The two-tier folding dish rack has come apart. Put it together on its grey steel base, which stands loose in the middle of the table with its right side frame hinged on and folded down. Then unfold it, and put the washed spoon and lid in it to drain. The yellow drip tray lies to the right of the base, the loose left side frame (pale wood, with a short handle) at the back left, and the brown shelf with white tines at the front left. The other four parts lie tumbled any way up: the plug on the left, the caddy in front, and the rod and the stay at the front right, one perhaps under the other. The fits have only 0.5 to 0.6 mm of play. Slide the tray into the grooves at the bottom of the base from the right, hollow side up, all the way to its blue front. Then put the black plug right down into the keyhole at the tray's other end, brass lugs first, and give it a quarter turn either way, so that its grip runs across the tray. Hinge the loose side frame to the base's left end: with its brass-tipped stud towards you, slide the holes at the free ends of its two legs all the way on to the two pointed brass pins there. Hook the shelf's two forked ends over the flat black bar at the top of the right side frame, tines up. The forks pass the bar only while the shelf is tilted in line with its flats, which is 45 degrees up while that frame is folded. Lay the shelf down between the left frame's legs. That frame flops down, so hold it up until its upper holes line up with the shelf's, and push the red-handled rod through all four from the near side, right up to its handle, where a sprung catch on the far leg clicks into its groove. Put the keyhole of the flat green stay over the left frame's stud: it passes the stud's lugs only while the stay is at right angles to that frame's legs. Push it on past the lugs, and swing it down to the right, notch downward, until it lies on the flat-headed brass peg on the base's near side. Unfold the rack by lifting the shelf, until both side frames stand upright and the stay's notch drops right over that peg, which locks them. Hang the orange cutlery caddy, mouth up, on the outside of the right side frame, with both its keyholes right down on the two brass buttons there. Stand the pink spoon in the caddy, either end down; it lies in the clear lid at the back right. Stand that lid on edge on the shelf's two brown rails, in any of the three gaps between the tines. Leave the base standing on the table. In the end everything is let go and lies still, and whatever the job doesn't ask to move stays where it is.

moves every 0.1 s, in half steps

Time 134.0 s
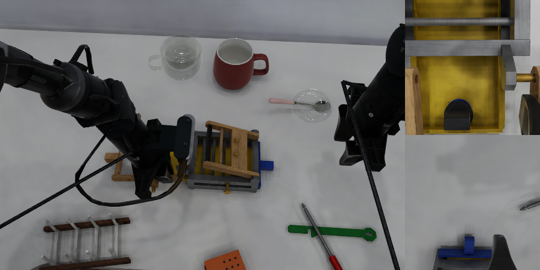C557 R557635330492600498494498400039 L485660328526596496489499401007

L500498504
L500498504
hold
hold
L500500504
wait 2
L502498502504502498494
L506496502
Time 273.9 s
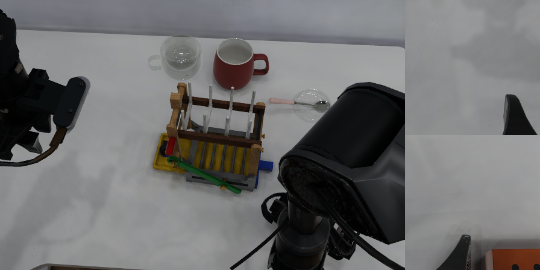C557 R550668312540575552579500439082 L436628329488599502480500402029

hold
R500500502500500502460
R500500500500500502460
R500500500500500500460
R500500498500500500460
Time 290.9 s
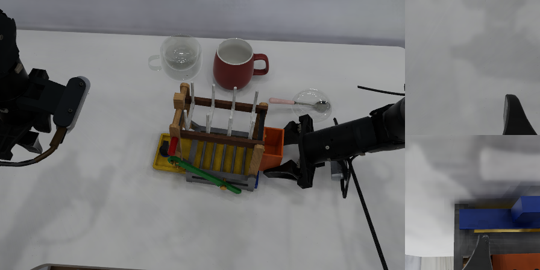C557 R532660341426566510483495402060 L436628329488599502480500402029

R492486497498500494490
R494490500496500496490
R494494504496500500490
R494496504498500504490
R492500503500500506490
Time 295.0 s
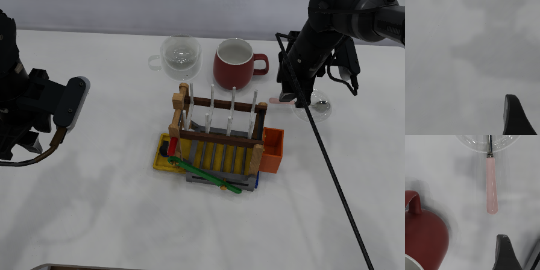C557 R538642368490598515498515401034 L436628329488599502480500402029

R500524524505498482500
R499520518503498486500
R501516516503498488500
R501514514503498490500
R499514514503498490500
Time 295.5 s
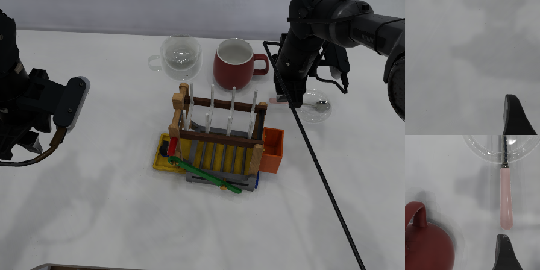C557 R538646372499599517500517401034 L436628329488599502480500402029

R499514514503498490500
R499512512501496492500
R499506508502496494500
R500502504
hold
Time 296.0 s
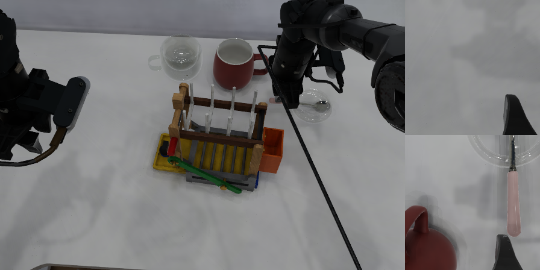C557 R538648373503599517502517401034 L436628329488599502480500402029

R500498504
hold
hold
hold
hold
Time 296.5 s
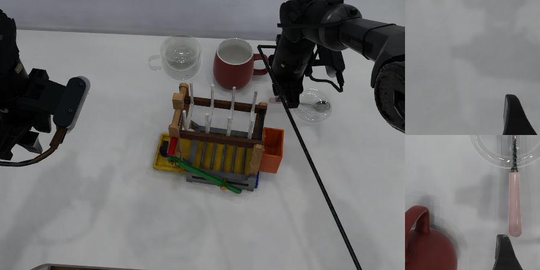C557 R538648373503598517502517402034 L436628329488599502480500402029

R498520504
R499536508
R501542508502500502500
R501538508
R499528512
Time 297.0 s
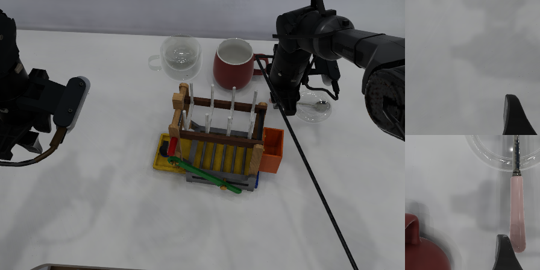C557 R538655373503599516503516401034 L436628329488599502480500402029

R501522510
R501518512
R501516512
R501516512
R501516510
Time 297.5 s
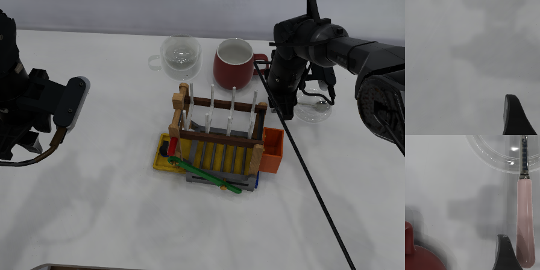C557 R537659374503599516503516401034 L436628329488599502480500402029

R501512510
R501506508
R501502508
R503500508
R502498506
R500498506
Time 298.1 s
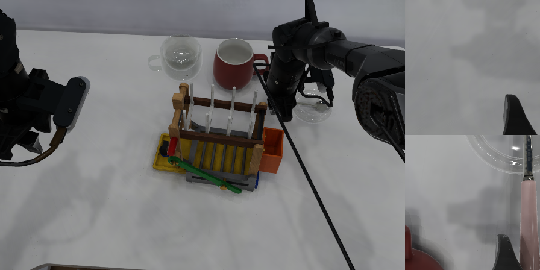C557 R537661374503599517503517401034 L436628329488599502480500402029

R500498506
R502498504
hold
hold
hold
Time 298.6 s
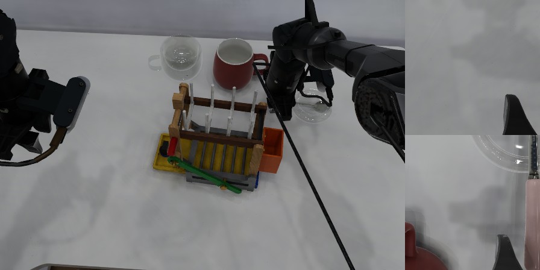C557 R537661375503598518503518402034 L436628329488599502480500402029

R502500500498500502466
R502500500498500502466
R500500500500500502481
R502500500500500500489
R500500498500500500489
R500500498500500500489
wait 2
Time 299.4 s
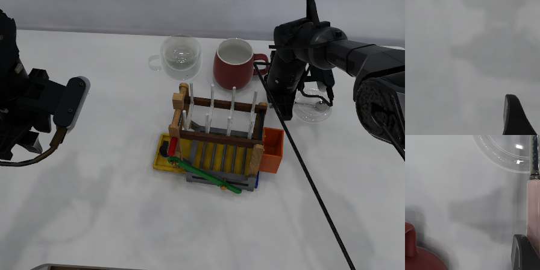C557 R537661375502598518503518402012 L436628329488599502480500402029

hold
hold
R486492497
R470482494
R469466492
R470452494500498498490
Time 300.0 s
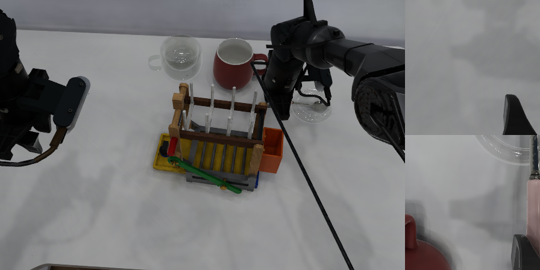C557 R535659375502598518503518402012 L436628329488599502480500402029

R475414488500500506490
R483384481499504516490
R484372469500508530490
R483374461503508542490
R489384455503510546490
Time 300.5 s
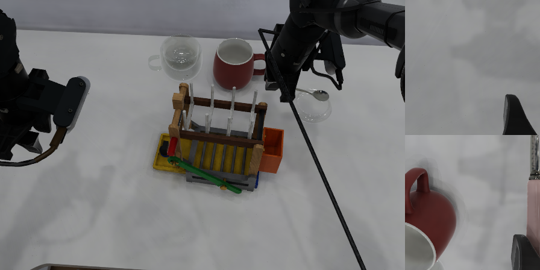C557 R532636368486598517496517402012 L436628329488599502480500402029

R489388457503510548490
R487390457504510550490
R485392457504510550490
R483408457504510550490
R483422457504510550490
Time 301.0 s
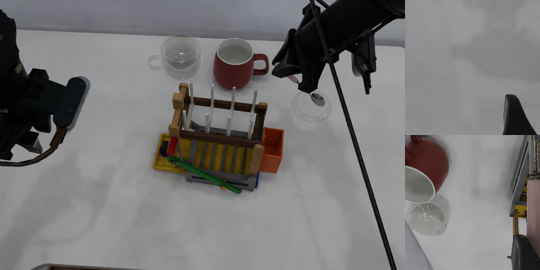C557 R531615358456587521481513403012 L436628329488599502480500402029

R483438455504508550490
R483448455504510550490
R483456457504510550490
R485460459506510550490
R485464461505508548490
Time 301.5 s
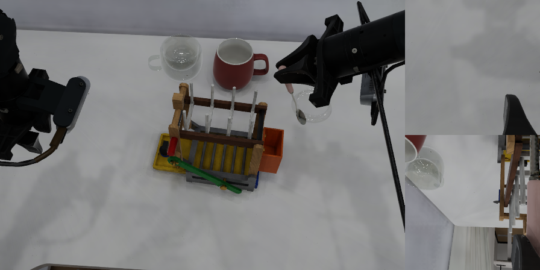C557 R530607349432568527468506405012 L436628329488599502480500402029

R485468465505506544490
R486470471505504538490
R486480477504504530490
R489486483504502524490
R491490491503500516490
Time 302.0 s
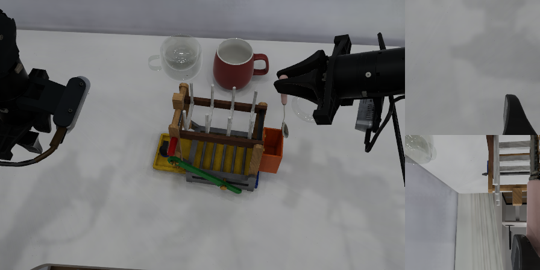C557 R529605343421552532463500407012 L436628329488599502480500402029

R492494495503500512490
R494502496503498508490
R494508496501498508490
R494514496499498508490
R494510496499498508490
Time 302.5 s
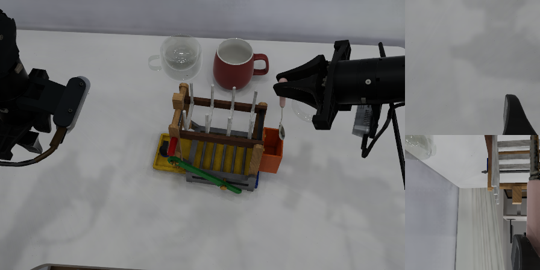C557 R529606342419549533462500407012 L436628329488599502480500402029

R494504496498498506490
R494498498
R494498498
R494498498
R494498498
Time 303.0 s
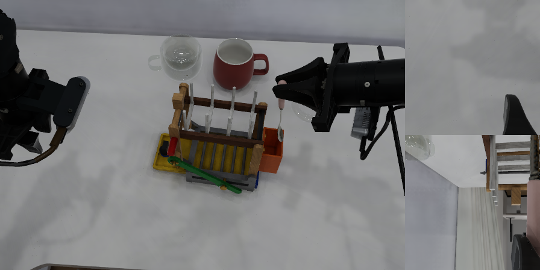C557 R529607342419549532463499407012 L436628329488599502480500402029

R496498498
R496498500
hold
hold
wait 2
R496526502
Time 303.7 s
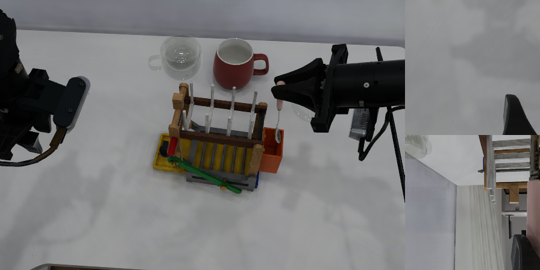C557 R528607342418548532463498407012 L436628329488599502480500402029

R492548503500500498490
R492546501
R496546498
R496544496498502496490
R496546496
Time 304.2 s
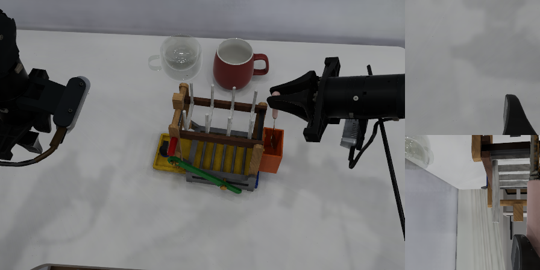C557 R528615343418547532462499407012 L436628329488599502480500402029

R496540496
R496534496
R498530494
R498528494
R498526494
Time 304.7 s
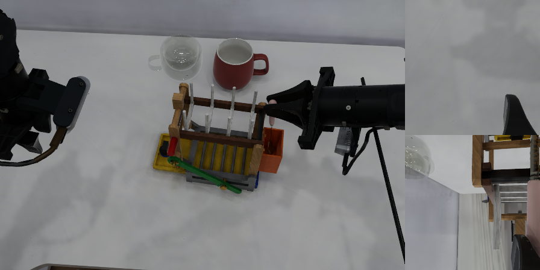C557 R528620343418548533462499408012 L436628329488599502480500402029

R498526494
R498522494
R498516494
R498510494
R498508494
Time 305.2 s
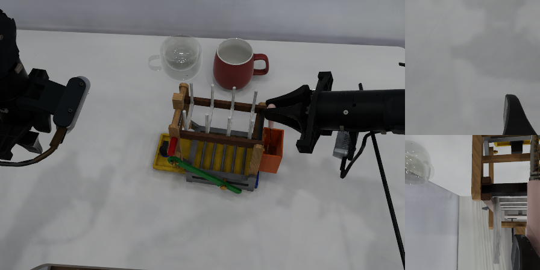C557 R528623343419548533462498408012 L436628329488599502480500402029

R498508494
R498508494
R500506496
R500504496
hold
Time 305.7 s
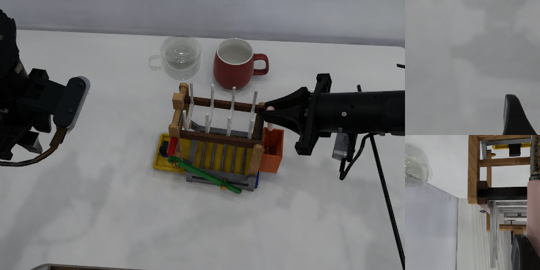C557 R527624343419549532462498407012 L436628329488599502480500402029

hold
hold
hold
R500500502498500500519
R500500502500500500519
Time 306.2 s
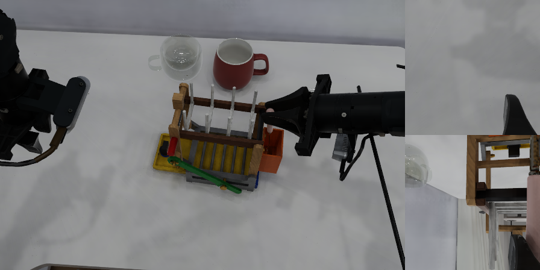C557 R527624342419549532462498407022 L436628329488599502480500402029

R500500502500502500514
hold
hold
hold
hold
R525486488
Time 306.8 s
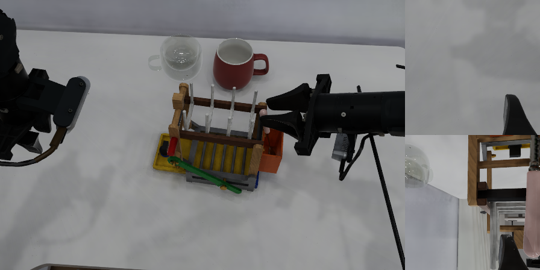C557 R527624342419549533461498408030 L436628329488599502480500402029

R551474478
R555468478
R545474483502496496500
R533484484504494494500
R523504488507490485500
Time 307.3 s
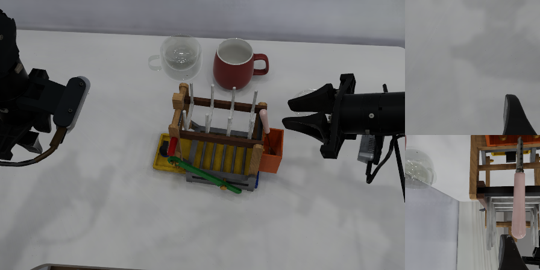C557 R536621339421552532462500407030 L436628329488599502480500402029

R518520493509488479500
R516538501514484469540
R517550507517480463540
R517556513519478459540
R517560513519476457536
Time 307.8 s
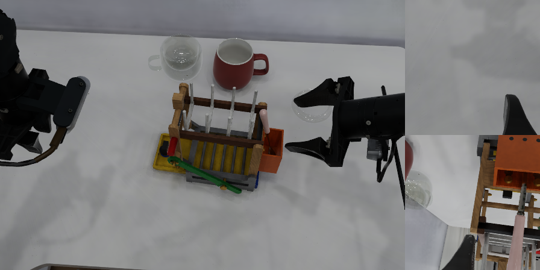C557 R538629340430565529473515405085 L436628329488599502480500402029

R519558513521476456522
R519556515521476456508
R521552517521476456500
R523550518519474459500
R525546520519472459500
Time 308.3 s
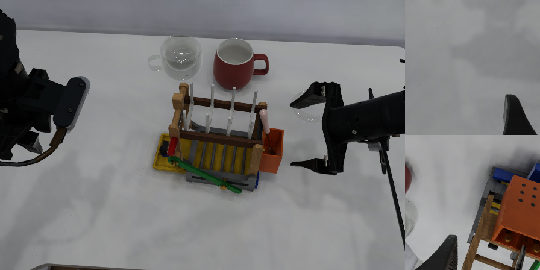C557 R541640342446579528495531405099 L436628329488599502480500402029

R525544520519472459500
R526540522521472456500
R526538524521472456500
R528534526521472456500
R530532528519472459500
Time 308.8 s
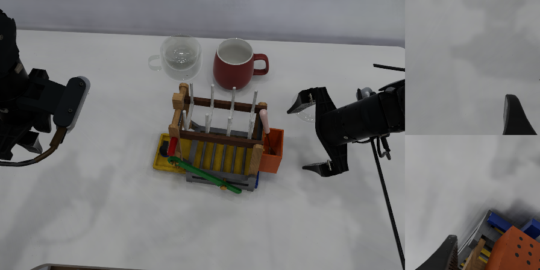C557 R545649344465589530522539411099 L436628329488599502480500402029

R530528530519472459500
R528524532519470459500
R526520534519470457500
R527516536519470457500
R527514536519470457500
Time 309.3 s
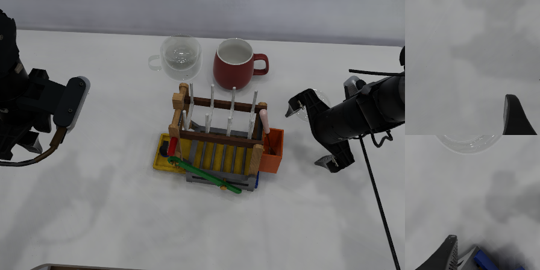C557 R548655348483592535550539422099 L436628329488599502480500402029

R527510538519472459500
R525506540519472459500
R523504542519470459500
R521500543519470457500
R519496545519470455500
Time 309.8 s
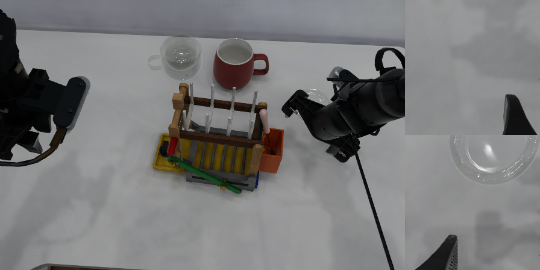C557 R552658354499590544574530440099 L436628329488599502480500402029

R517492545519474455500
R517490543519474457500
R515486541517476461500
R513484539516478465500
R511484535514480469500
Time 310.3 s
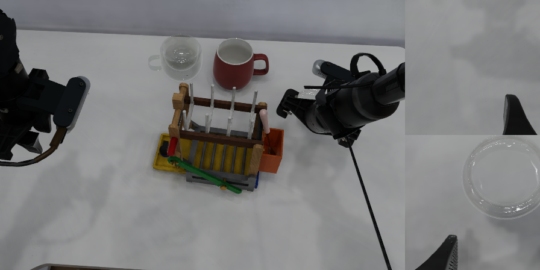C557 R554658359514584553588514454099 L436628329488599502480500402029

R508486528510486477500
R506486526511488479500
R504486526511488479500
R504484528512486477500
R504484530512484477500
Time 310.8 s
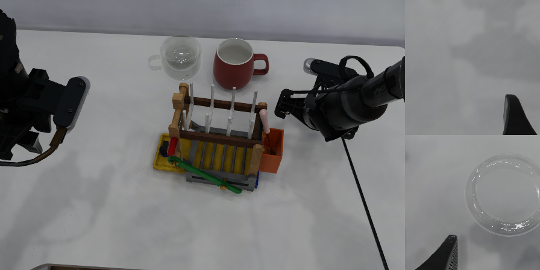C557 R555658362520579558592505462099 L436628329488599502480500402029

R504486524509488483500
R503488520507492489500
R503488516506496494500
R503490514506498494500
R503490514506498494500
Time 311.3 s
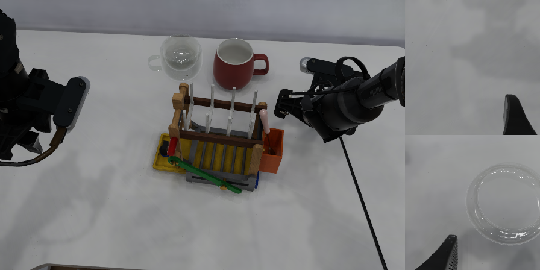C557 R555657363521577560594501466099 L436628329488599502480500402029

R503490512504498496500
R501492510
R500494506
R502496504
hold
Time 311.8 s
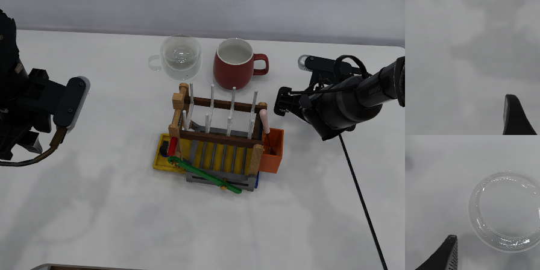C557 R555657365522576562594500467099 L436628329488599502480500402029

hold
R511520519
R519538535
R519542535
R518542529
R512540525
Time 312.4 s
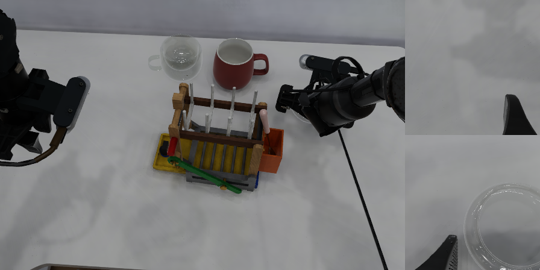C557 R558663371523575562594500465099 L436628329488599502480500402029

R508536522498498502500
R505532518
R503524512
R503520510
R503520508
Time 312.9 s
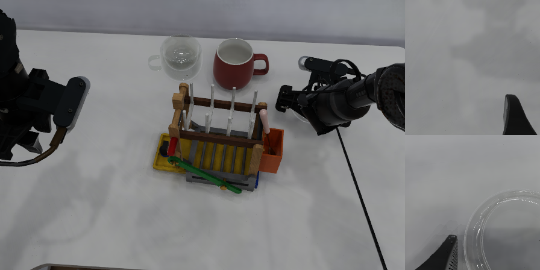C557 R559667375523575562594500465099 L436628329488599502480500402029

R503520508
R503520508
R503520508
R502516504
R502512500
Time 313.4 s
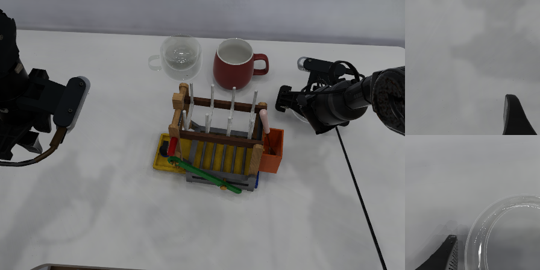C557 R560670377523575563594500466099 L436628329488599502480500402029

R502508498
R500506498
R500506498
R500508496
R500506496
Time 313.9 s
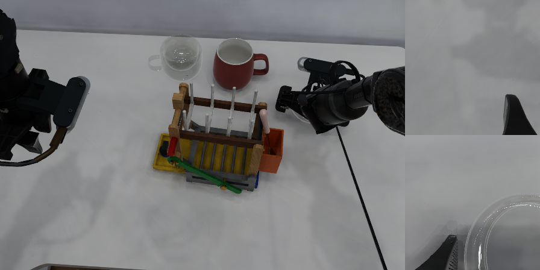C557 R560671377522575562594500466099 L436628329488599502480500402029

R500504498
hold
hold
R500500500500500500460
R500500500500500500460
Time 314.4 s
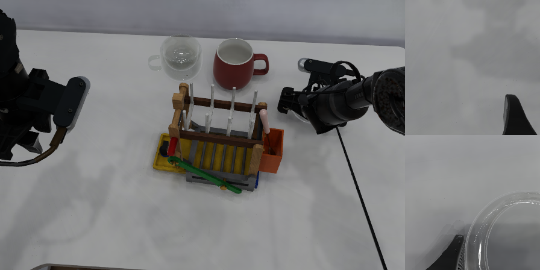C557 R560671376522576562594501466090 L436628329488599502480500402029

R500500500500500500460
R500500500500500500460
R500500500500500500460
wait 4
R492454503503504508490
R482408505505506518490
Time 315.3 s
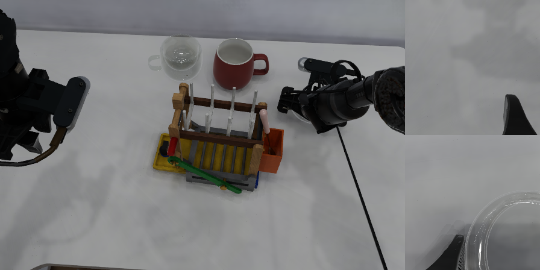C557 R559669376520576561594502466090 L436628329488599502480500402029

R469388512508510529490
R459386519513512539490
R455400517513512543490
R455410511509514547490
R453408509509514547490
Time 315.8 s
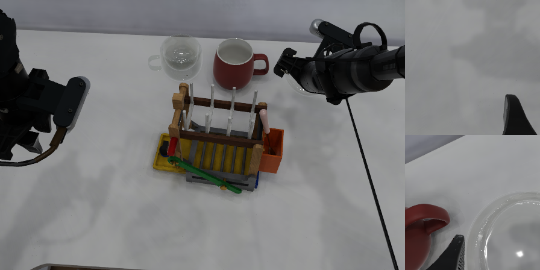C557 R550648380505575566586530458090 L436628329488599502480500402029

R453404509509512547490
R451402510508514550490
R450402508506512552490
R450404504504510550490
R452404499502510550490
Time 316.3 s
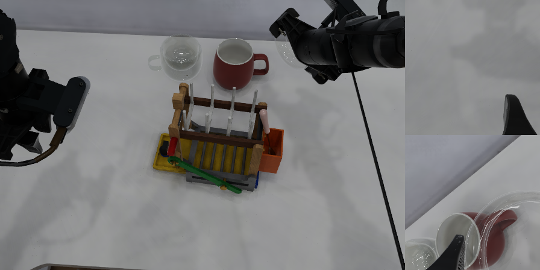C557 R541629383487571570566559453090 L436628329488599502480500402029

R452406495498510550490
R451410489494510551490
R453416485489508549490
R453416485489506547490
R455422481487506545490
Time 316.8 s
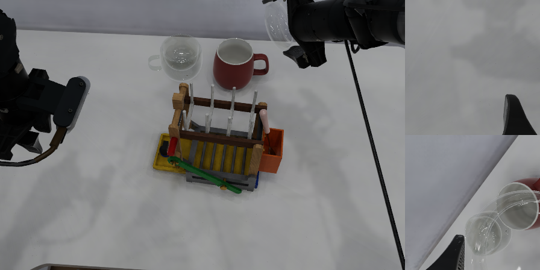C557 R532613381467567566538574444090 L436628329488599502480500402029

R456428475485506545490
R460438469481504543490
R461446465477504544490
R463456459473506542490
R463462455469506540490
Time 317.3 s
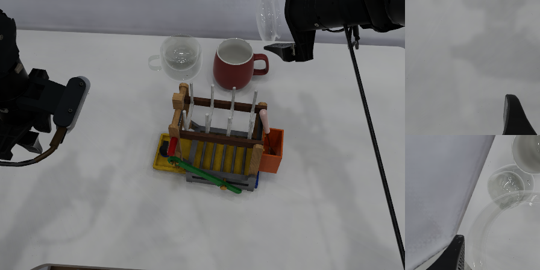C557 R525603375451565558513571431090 L436628329488599502480500402029

R466470450466506536490
R470478446462504535490
R474488442460504529490
R476492438460504527490
R477498435458504525490
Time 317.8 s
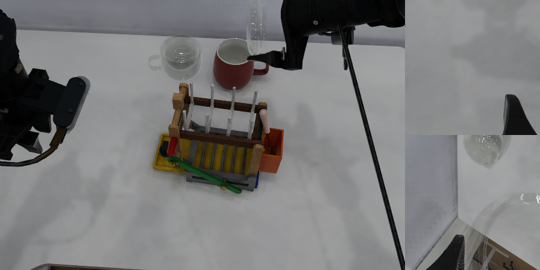C557 R519601365439566542495551414090 L436628329488599502480500402029

R479500433456506523490
R483500433455506521490
R485502431455506519490
R487502431453504519490
R487502431455504517490
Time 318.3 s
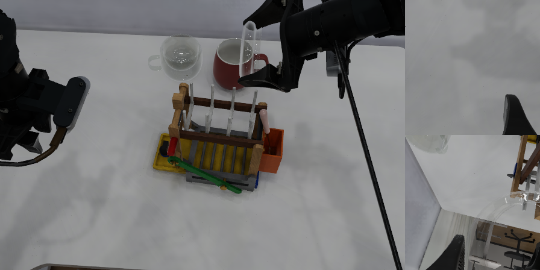C557 R516603354430567524486520403090 L436628329488599502480500402029

R492500450467504510490
R493504456472504508490
R495506462474502508490
R495508462476502508490
R496504472482502505490
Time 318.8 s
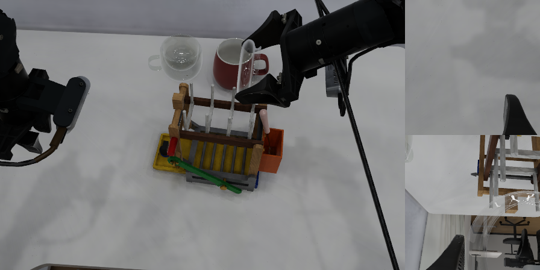C557 R516605347427567514482502402090 L436628329488599502480500402029

R497510480488500503490
R497510486492500503490
R497516488494500502490
R497520488494500502490
R497520490494500502490
